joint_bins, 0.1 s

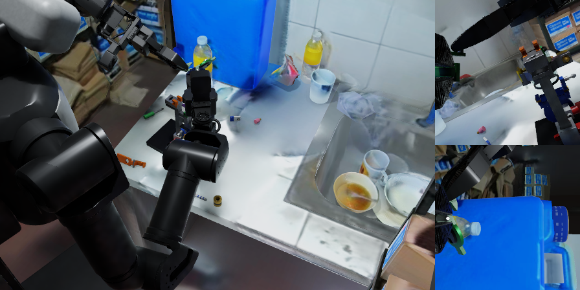R joints -7 -16 20 -117 -15 26 25, 516 35 233, 64 76 -9, 77 -64 0, 7. L joints -60 57 -67 -85 -63 -43 18, 516 90 213, 28 -90 -33, 35 41 -84, 10. Camera -143 -708 1068, 46 46 -76, 71 -70 0

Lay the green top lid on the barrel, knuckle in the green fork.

128 128 128 128 128 128 128 54 128 128 128 128 128 128 128 0
